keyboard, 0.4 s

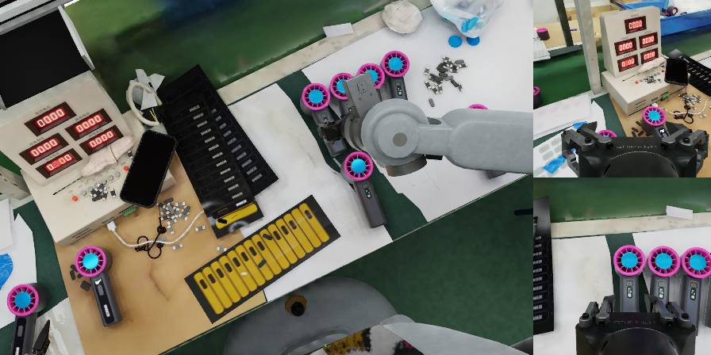R 129 932 344, -17 90 40, 92 0 39, 44. L -405 839 -30, 2 60 80, 100 -2 -2, 102. Camera 1010, 0 97 24, 100 0 0

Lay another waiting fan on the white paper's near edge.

R> a3 f32 w10
